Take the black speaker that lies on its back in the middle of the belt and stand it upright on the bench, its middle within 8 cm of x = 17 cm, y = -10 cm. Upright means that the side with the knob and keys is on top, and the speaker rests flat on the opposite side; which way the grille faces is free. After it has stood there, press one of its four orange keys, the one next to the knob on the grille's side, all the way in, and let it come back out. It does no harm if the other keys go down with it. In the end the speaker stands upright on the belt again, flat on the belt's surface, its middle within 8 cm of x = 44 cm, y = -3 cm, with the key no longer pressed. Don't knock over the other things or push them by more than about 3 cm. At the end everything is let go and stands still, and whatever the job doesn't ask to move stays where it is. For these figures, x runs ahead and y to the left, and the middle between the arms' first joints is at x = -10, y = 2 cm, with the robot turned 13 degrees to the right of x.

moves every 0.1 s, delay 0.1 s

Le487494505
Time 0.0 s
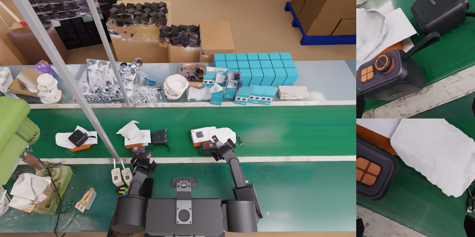C557 R560808395502583556580466548099e593793302 L443805379499561579586541470099e411795273

R498502499 Le475488510
R498502499 L502501499e467483515
L503499501e470483518
L504498501e472483520
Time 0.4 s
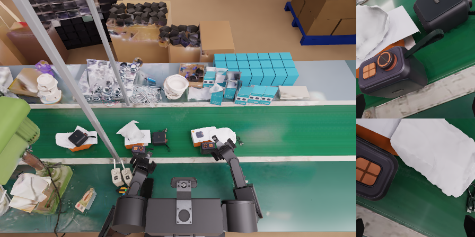C557 R560808395502583556580466548099e593793302 L443805379498560580586541471099e402790276

L504499501e474482521
L504501500e471478524
Le468474526
L498501498e469473528
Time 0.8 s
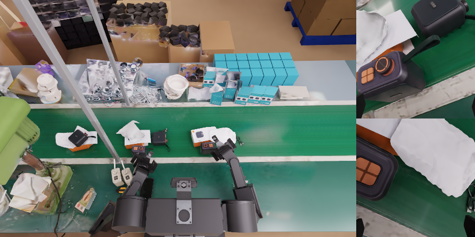C557 R560808395502583556580466548099e593793302 L444804380499560580586541470099e393784284

L498502498e472472529
L498502498e474471531
L497502498e476470533
L496502498e477469534
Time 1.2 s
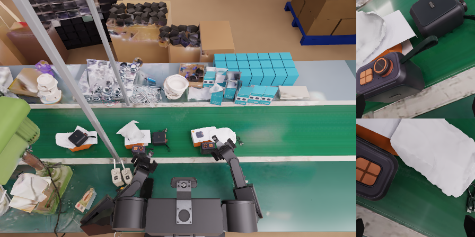C557 R560808395502583556580466548099e593793302 L444805380500560580586541469099e386778292

L495502498e480468535
L496501498e483468536
L495501498e486468536
L495501497e488468537
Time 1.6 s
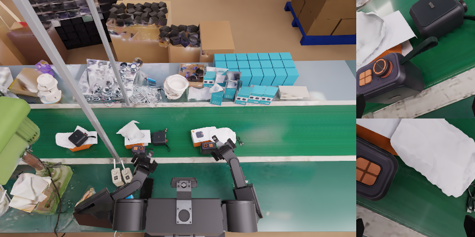C557 R560808395502583556580466548099e593793302 L445805380500561580586541469099e381769302

L495500498e491468538
L494500498e494468539
L493502498e497467539
L493501498e499466542
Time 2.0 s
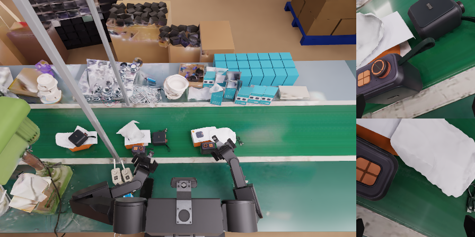C557 R560808395502583556580466548099e593793302 L445805380500561580586541468099e379760315

L493501499e503465544
L493500499e504469540
L493501499
L493501499
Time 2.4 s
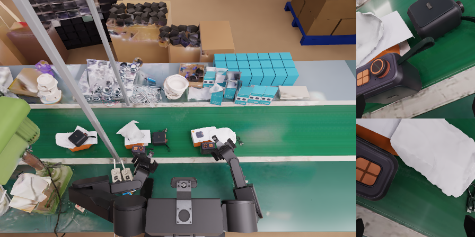C557 R560808395502583556580466548099e593793302 L445805380501561579585541468099e379753323

L493501499e502487515
L496500501e502488515
L498498501
L498501498
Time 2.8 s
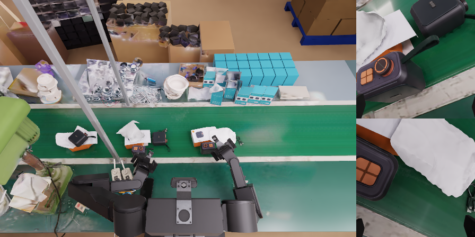C557 R560808395502583556580466548099e593793302 L444805380499560580586542469099e379751326

L498502499
hold
hold
hold
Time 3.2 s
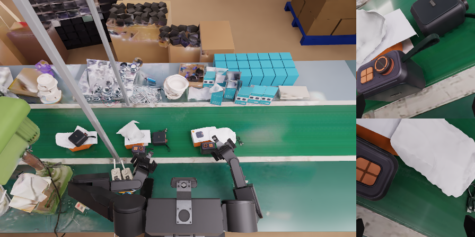C557 R560808395502583556580466548099e593793302 L444805379499561579586541469099e380750327

hold
hold
hold
L501493503496503498500
L503485507493506497500
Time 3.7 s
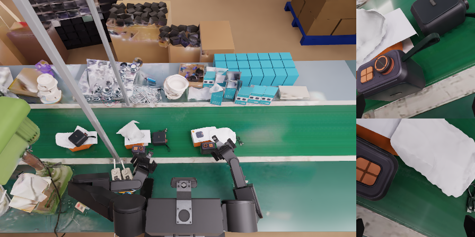C557 R560808395502583556580466548099e593793302 L444806379500563577586540467099e379749327

L505471518494509496500
L509472522492512495500
L509475526493513497500
L505482528492512499500
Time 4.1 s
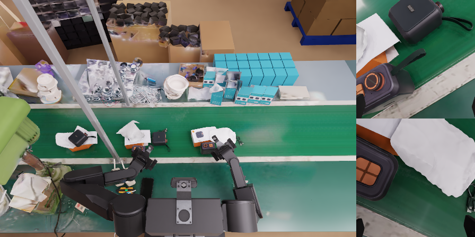C557 R560808395502583556580466548099e593793302 L449798383520576562578526444099e375737327

L503490532492511501500
L501493535493511502500
L504497535492512502500
L508498536492512503500
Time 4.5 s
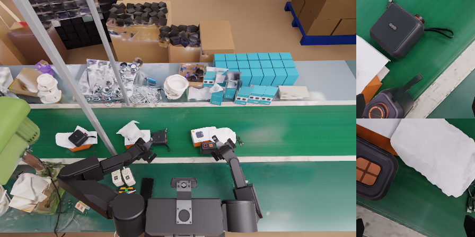C557 R560808395502583556580466548099e593793302 L452796391530585544564516425099e376729332

L508500537493512504500
L507503536492512505500
L506506535492511507500
L506509534492511508500
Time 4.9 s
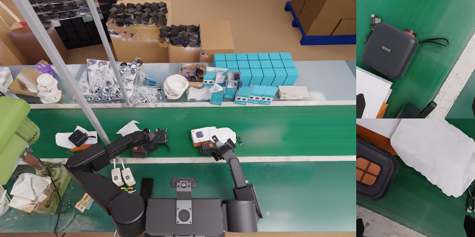C557 R560808395502583556580466548099e593793302 L457796402532591526545509411099e384726343

L507511531492511509500
L506512532493511510500
L506513530493510511500
L505515530495509513500
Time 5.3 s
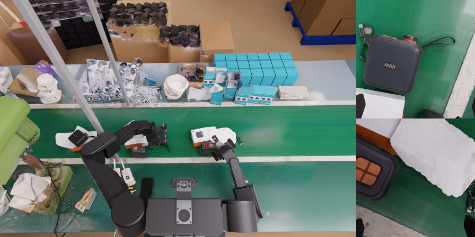C557 R560808395502583556580466548099e593793302 L460800411523597508524503403099e399724356

L505515525496508513500
L504515521497506513500
L501513518499504511500
L500507512500501506500
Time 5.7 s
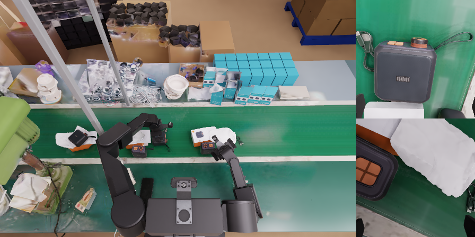C557 R560808395502583556580466548099e593793302 L463805417509600501513500401099e413724365

L499506509500501505500
L500507508500503506500
L503508509500503507500
L506506507500503506500
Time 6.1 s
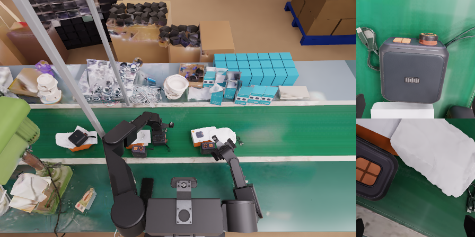C557 R560808395502583556580466548099e593793302 L462807419503600500511500401099e418724368

L503506508500503506500
L500506508500502506500
L501506508501501505500
L502504505501501503500
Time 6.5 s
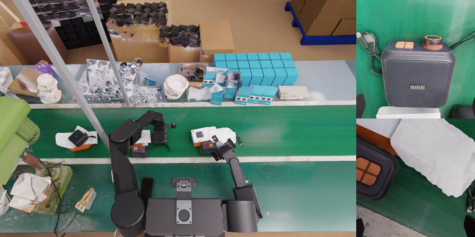C557 R560808395502583556580466548099e593793302 L463810421495600499507500400099e425725370

L501502502
L500502501
L501502501
L501502501
L501502501
L502502501
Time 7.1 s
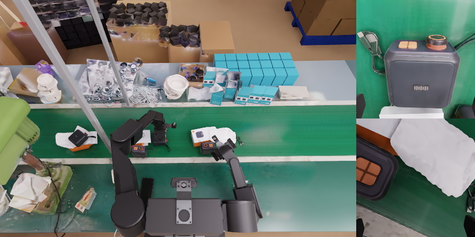C557 R560808395502583556580466548099e593793302 L463810422495600500507500400099e426725370

L502502500
hold
L499502499
hold
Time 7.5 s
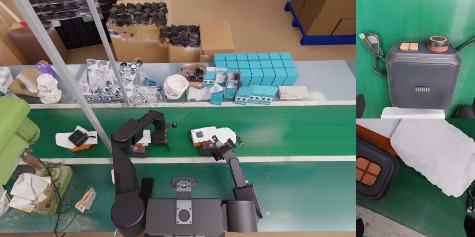C557 R560808395502583556580466548099e593793302 L463810422494600500507501400099e427725370

L499511497
L499520496
L500527494
L501530492
L501525494
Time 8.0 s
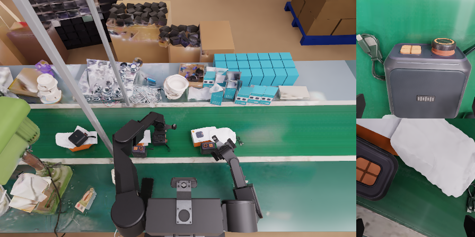C557 R560808395502583556580466548099e593793302 L463815422494600501506502400099e428727370

L500515497
L500513497
L500514497
L500516495
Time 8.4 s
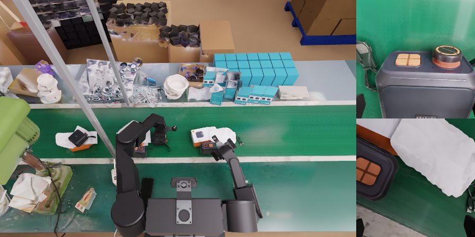C557 R560808395502583556580466548099e593793302 L463820423494600501505501400099e431730371

L500518494
L499521494
L499524494
L498526493499498501500
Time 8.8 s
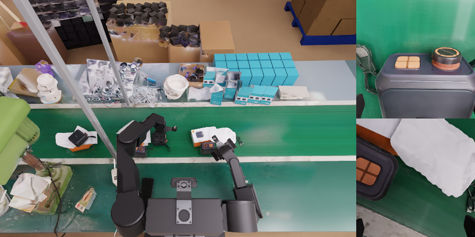C557 R560808395502583556580466548099e593793302 L464820423495600501503501400101e432730371

L498526493499497501500
L500500500500500500500
hold
L500500500
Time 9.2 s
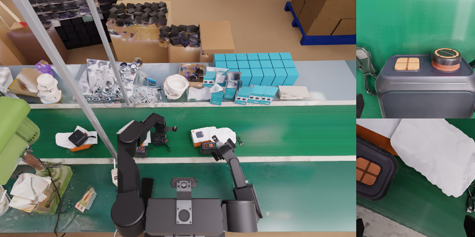C557 R560808395502583556580466548099e593793302 L464820423495600500502500400101e433730371

L501499500
L501499499
L500499498
L501499498
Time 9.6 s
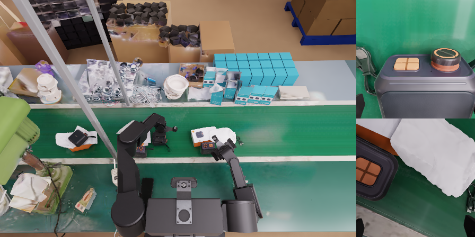C557 R560808395502583556580466548099e593793302 L464820423493600501502501400100e433730371

L499499498
L500499498
L500499498
L500499498
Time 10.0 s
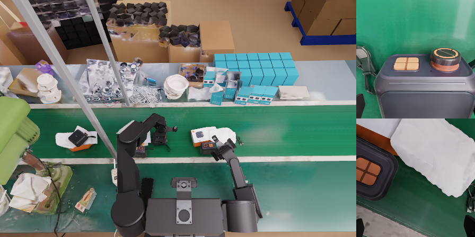C557 R560808395502583556580466548099e593793302 L464820423494600501503501400100e432730371

L500499498
hold
hold
hold
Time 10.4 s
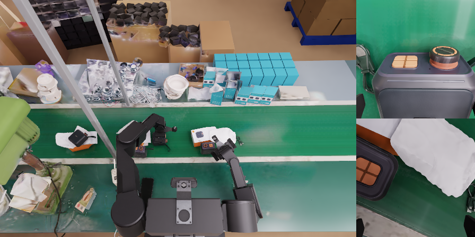C557 R560808395502583556580466548099e593793302 L463820422494600501503501400100e431730371

hold
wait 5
L500498498499498500500
L500497495498495500500
L499499496499497500500
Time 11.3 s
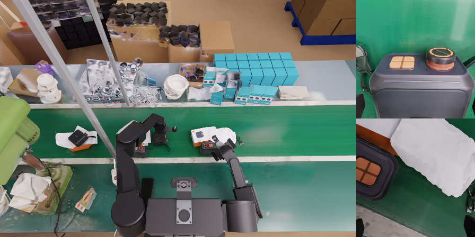C557 R560808395502583556580466548099e593793302 L463819421494600499507499400100e431730371

L499501497
L500505498
L501507499
L500507500
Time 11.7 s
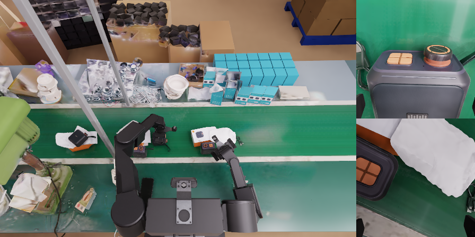C557 R560808395502583556580466548099e593793302 L463819421496600499508499400100e430730370

L499510499
L499512499
L499513498
L501514497
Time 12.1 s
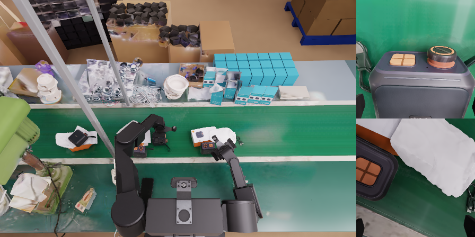C557 R560808395502583556580466548099e593793302 L463820421496600500508500400100e430731370

L501514497
L501512497
L500513497
L500514498
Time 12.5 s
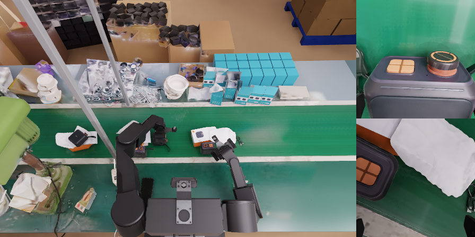C557 R560808395502583556580466548099e593793302 L464822421497600500508500400100e431732370

L500516497
L500513497
L499510497
L499507498
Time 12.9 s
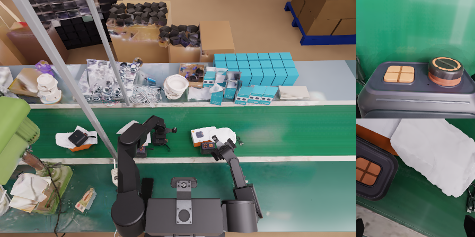C557 R560808395502583556580466548099e593793302 L464825421497600500508500400100e433733370

L499507497
L500507497
L500507497
L500506498
L500503498
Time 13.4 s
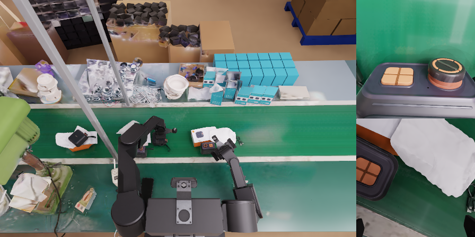C557 R560808395502583556580466548099e593793302 L464826421496600499508499400100e433734370

hold
hold
hold
L500501500500500500460
L499501500500500500460
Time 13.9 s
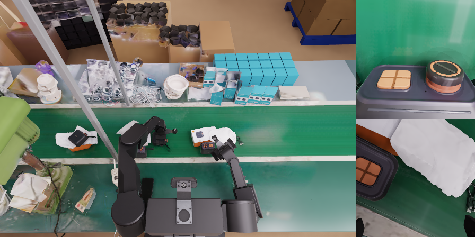C557 R560808395502583556580466548099e593793302 L464826421496600499508500400089e434734370

L499501500500500500460
L499501500500500500460
L499500500500500500460
L501487499501500498490
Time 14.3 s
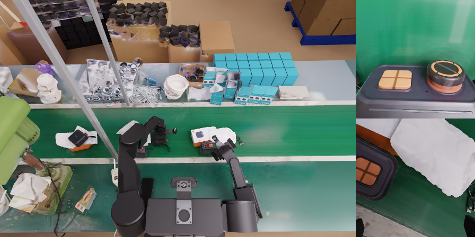C557 R560808395502583556580466548099e593793302 L464826421496600499508500400089e432734370

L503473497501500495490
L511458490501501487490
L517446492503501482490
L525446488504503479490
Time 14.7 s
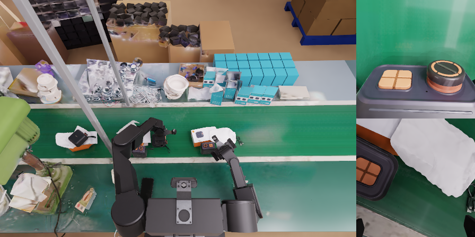C557 R560808395502583556580466548099e593793302 L465818415507600498509497400089e422732367

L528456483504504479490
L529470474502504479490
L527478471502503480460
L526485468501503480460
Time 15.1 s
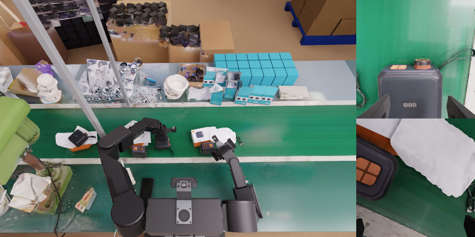C557 R560808395502583556580466548099e593793302 L475805409535594503506501400036e409729362

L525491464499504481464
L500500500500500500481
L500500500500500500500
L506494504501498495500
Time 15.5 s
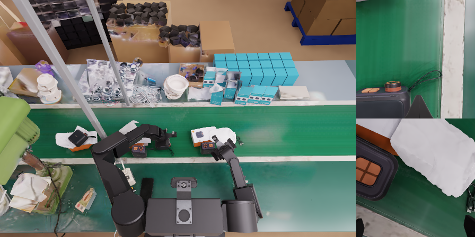C557 R560808395502583556580466548099e593793302 L479806401545589500504498400000e403732359

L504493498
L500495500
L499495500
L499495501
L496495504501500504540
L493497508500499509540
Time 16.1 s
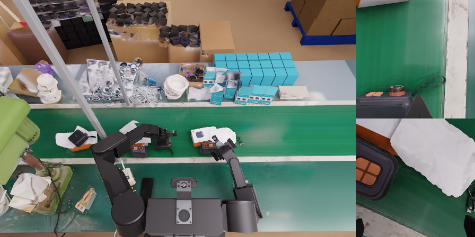C557 R560808395502583556580466548099e593793302 L479806402544590501505498400010e404731359

L493496512500499512540
L493493518501500515540
L493492522501499516540
L491495522501498517540
